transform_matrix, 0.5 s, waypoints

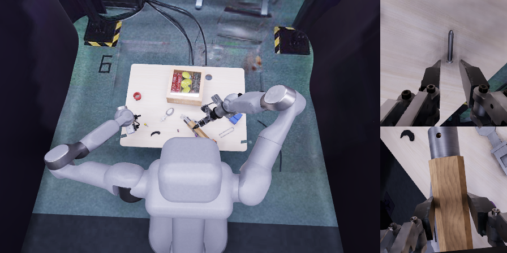R 366 -23 95, -24 62 -75, 57 -54 -62, 40. L 423 388 12, 28 11 -95, -37 93 0, 22. Camera -40 0 1374, 30 1 -95, 4 -100 0
right matrix: 0.785 0.573 -0.236 0.366 0.576 -0.535 0.618 -0.023 0.228 -0.621 -0.750 0.095; gripper: 0.040
left matrix: -0.885 -0.368 0.283 0.423 -0.351 0.930 0.112 0.388 -0.305 0.000 -0.952 0.012; gripper: 0.022

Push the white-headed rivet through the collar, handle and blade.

right gripper: 0.000
left matrix: -0.887 -0.369 0.279 0.423 -0.351 0.930 0.114 0.388 -0.302 0.003 -0.953 0.010; gripper: 0.000
